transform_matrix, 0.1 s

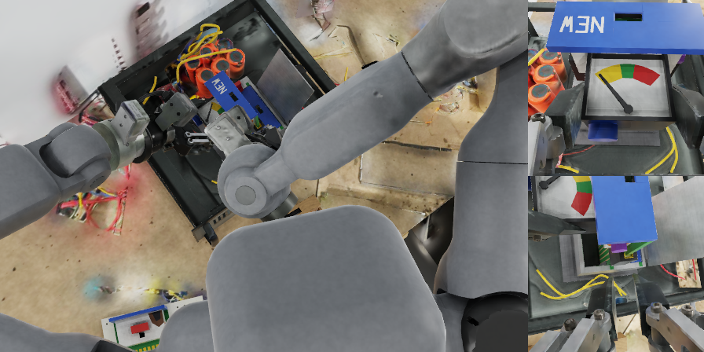R 389 -18 209, 49 -11 -86, 41 -85 34, 19. L 447 47 202, 34 -72 -60, -90 -43 0, 60. Camera 4 45 1293, 28 -5 -96, -19 -98 0
right matrix: 0.766 0.410 0.495 0.389 0.521 -0.847 -0.106 -0.018 0.376 0.339 -0.863 0.209; gripper: 0.019
left matrix: 0.262 -0.902 0.343 0.447 -0.545 -0.432 -0.719 0.047 0.797 0.001 -0.604 0.202; gripper: 0.060

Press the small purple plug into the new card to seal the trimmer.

right matrix: 0.766 0.409 0.496 0.390 0.519 -0.849 -0.101 -0.019 0.380 0.335 -0.862 0.212; gripper: 0.021
left matrix: 0.262 -0.903 0.342 0.447 -0.545 -0.431 -0.720 0.047 0.797 0.002 -0.604 0.202; gripper: 0.019
